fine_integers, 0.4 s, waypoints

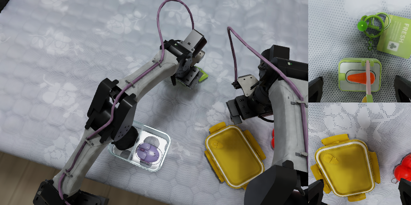R 382 -225 148, 1 -4 -100, 50 -87 4, 85. L 524 -10 35, 31 -12 -94, -37 -93 0, 78. Camera 81 -24 806, 37 11 -92, 28 -96 0
38210,-22491,14815,29919,7999,-75,8514,52427,-1032,3528,29818,-5796,5076,7823

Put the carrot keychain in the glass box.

38334,-22245,15355,29965,8151,78,8586,52675,-1168,928,29759,-5948,4951,7896
